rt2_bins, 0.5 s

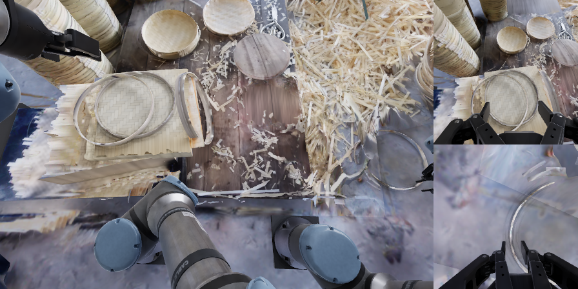R 200 -743 61, 0 0 -100, 96 29 0, 31. L 375 308 496, 48 -2 -88, -1 -100 2, 87. Camera 68 6 821, 34 3 -94, 3 -100 -2

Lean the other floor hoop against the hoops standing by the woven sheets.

0 127 127 119 128 128 128 163 128 128 128 128 128 128 1
